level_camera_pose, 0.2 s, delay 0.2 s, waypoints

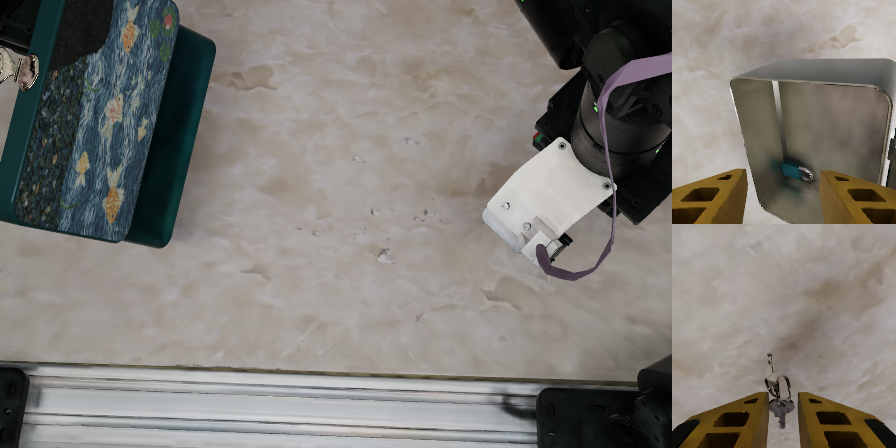R 202 606 280, 16 98 14, -67 1 74, 12. L -201 503 348, 9 96 27, 94 1 -35, 34. Camera 709, 0 93 37, 100 0 0
R551651320516598514433501574012 L450626337509596527594501465034

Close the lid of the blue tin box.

R551651320517598514433501574000 L449628338510596527593501463034
